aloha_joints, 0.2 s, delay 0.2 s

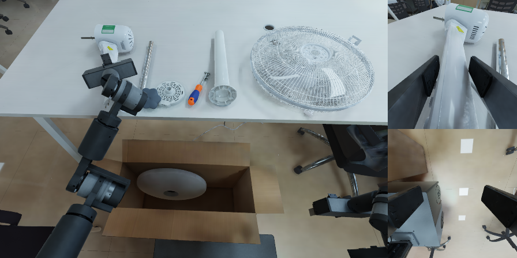R joints 134 -68 62 115 56 -136 -125, 288 -410 527, -2 0 -100, -2 -100 0, 86. L joints -161 -94 122 -55 16 81 -49, 741 420 828, 78 38 -49, 43 -90 0, 43. Camera 179 80 1331, 51 3 -86, 4 -100 -1
[-2.809, -1.648, 2.125, -0.957, 0.277, 1.411, -0.854, 0.49, 2.334, -1.188, 1.074, 2.007, 0.972, -2.374, -2.176, 1.00]

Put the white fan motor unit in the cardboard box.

[-2.780, -1.629, 2.132, -1.100, 0.295, 1.480, -0.833, 0.00, 2.334, -1.188, 1.074, 2.007, 0.972, -2.374, -2.176, 1.00]
